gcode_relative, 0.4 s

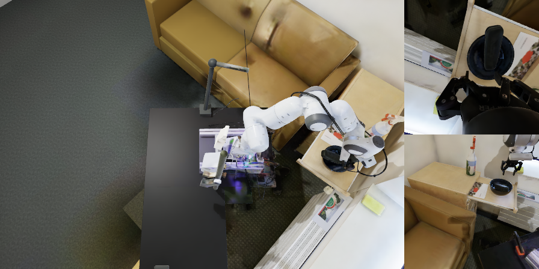R 604 -107 118, -1 -2 -100, 38 93 -3, 76. Camera -291 -560 1757, 0 37 -93, 100 -1 0

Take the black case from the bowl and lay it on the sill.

G91 G1 X-6.6 Y31.3 Z-0.7 A2.2 B4.2 C3.7 S76.1
